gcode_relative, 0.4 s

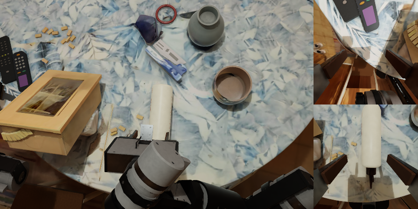R 407 29 99, 41 1 -91, 1 -100 0, 74. L 477 468 95, -2 -1 -100, 2 -100 1, 74. Camera 370 -47 743, 18 10 -98, 9 -99 -9

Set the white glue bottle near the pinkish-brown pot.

T1 G91 G1 X8.1 Y-5.2 Z-4.0 A1.0 B0.4 C0.0 S74.0
